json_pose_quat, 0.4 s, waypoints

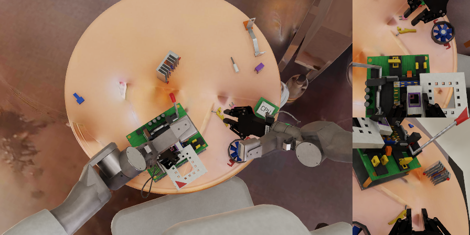R 347 -191 81, 62 60 -50, 75 -26 61, 18. L 301 -19 119, 13 -49 -86, -97 -26 0, 27. Camera 113 32 1304, 22 -7 -97, -30 -95 0
{"right": {"position": [0.347, -0.191, 0.081], "rotation": [0.005, 0.618, 0.608, 0.499], "gripper": 0.018}, "left": {"position": [0.301, -0.019, 0.119], "rotation": [0.159, 0.765, -0.589, 0.207], "gripper": 0.027}}

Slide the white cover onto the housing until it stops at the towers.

{"right": {"rotation": [0.004, 0.618, 0.608, 0.498], "gripper": 0.017}, "left": {"position": [0.314, -0.015, 0.120], "rotation": [0.156, 0.765, -0.589, 0.207], "gripper": 0.013}}
